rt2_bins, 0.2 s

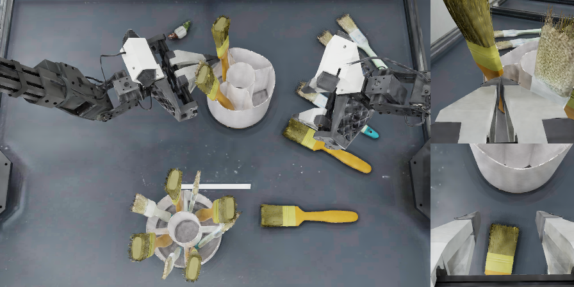R 124 -156 125, 23 60 -76, 93 -36 0, 47. L 204 3 110, 41 -90 -12, -91 -42 1, 0. Camera -148 -4 822, 28 0 -96, -1 -100 0

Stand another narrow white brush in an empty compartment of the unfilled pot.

0 133 114 119 106 141 117 66 128 128 128 128 128 128 255
